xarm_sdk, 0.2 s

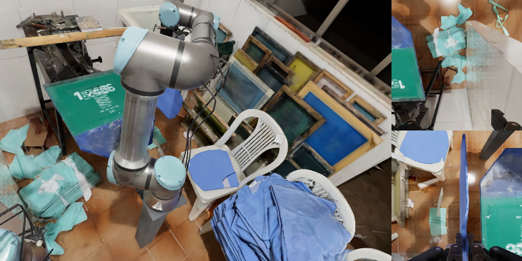R 534 -505 268, 0 0 -100, -11 99 0, 9. L 377 180 422, 46 3 -89, -3 100 2, 87. Camera -252 43 937, 40 -51 -76, -53 -80 26
right.set_servo_cartesian([533.6, -504.5, 268.2, 179.8, 0.2, -173.9])
right.set_gripper_position(90)
left.set_servo_cartesian([376.8, 179.6, 422.2, 178.9, 27.3, -178.9])
left.set_gripper_position(846)

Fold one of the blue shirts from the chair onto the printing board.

right.set_servo_cartesian([538.9, -501.5, 269.4, 179.8, 0.2, -174.0])
right.set_gripper_position(0)
